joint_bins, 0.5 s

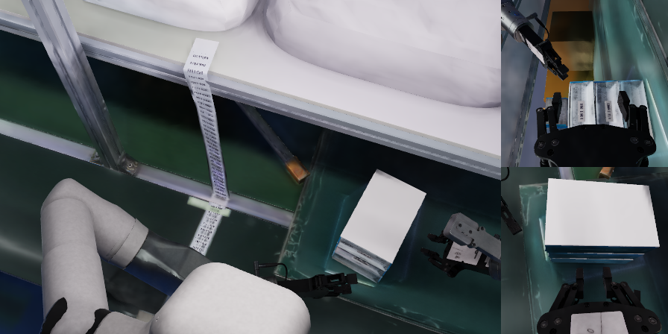R joints 85 79 -97 -96 46 1 58, 411 -241 153, 19 71 -67, 98 -12 15, 23. L joints -54 35 118 -109 34 28 32, 297 -117 97, 46 -89 0, 0 0 -100, 69. Camera -62 -63 1279, 40 16 -90, 38 -93 0

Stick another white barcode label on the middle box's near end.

done
